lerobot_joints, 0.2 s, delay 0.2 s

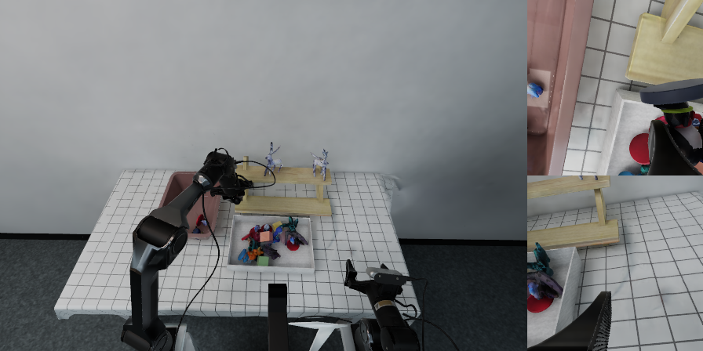R joints -3 2 0 1 25 7, 169 -307 148, 92 -5 -38, -10 -99 -11, 100. L joints -25 119 -107 -3 72 -34, 422 95 154, 15 -14 -98, 14 -98 16, 26. Camera -103 14 882, 66 -2 -76, -2 -100 1
{"right_j1.pos": -2.7, "right_j2.pos": 1.8, "right_j3.pos": 0.0, "right_j4.pos": 0.9, "right_j5.pos": 25.3, "right_j6.pos": 7.0, "right_grip.pos": 100, "left_j1.pos": -24.6, "left_j2.pos": 118.6, "left_j3.pos": -107.4, "left_j4.pos": -3.3, "left_j5.pos": 71.6, "left_j6.pos": -33.7, "left_grip.pos": 26}

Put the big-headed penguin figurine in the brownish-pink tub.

{"right_j1.pos": -2.7, "right_j2.pos": 1.8, "right_j3.pos": 0.0, "right_j4.pos": 0.9, "right_j5.pos": 25.3, "right_j6.pos": 7.0, "right_grip.pos": 100, "left_j1.pos": -9.9, "left_j2.pos": 119.7, "left_j3.pos": -106.7, "left_j4.pos": -0.4, "left_j5.pos": 71.7, "left_j6.pos": -22.8, "left_grip.pos": 0}
